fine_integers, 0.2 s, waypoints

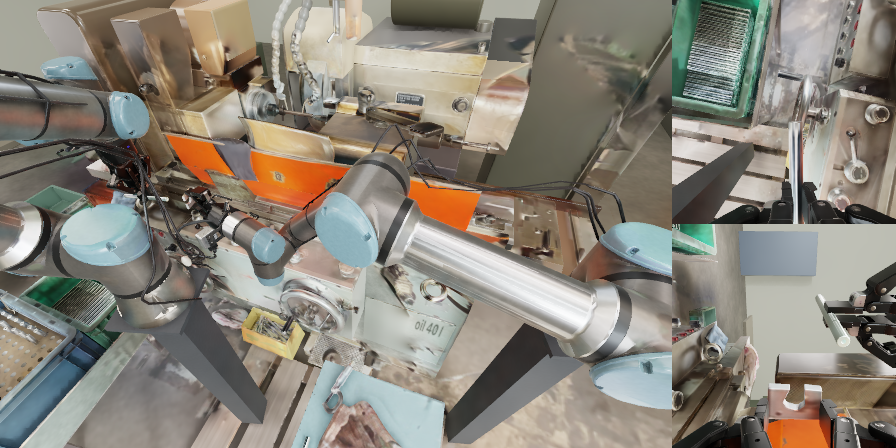R 289 467 340, 54 84 0, 0 0 100, 46. L 246 564 389, 1 0 -100, 99 -10 0, 11. Camera -330 1 887, 70 8 -71, 8 -100 -4
28898,46682,34028,5511,18969,18979,4570,24604,56390,38887,23299,21047,84,1132

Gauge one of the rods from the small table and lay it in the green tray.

28904,46678,34007,5513,18974,18976,515,24772,55719,38137,23258,21097,78,0
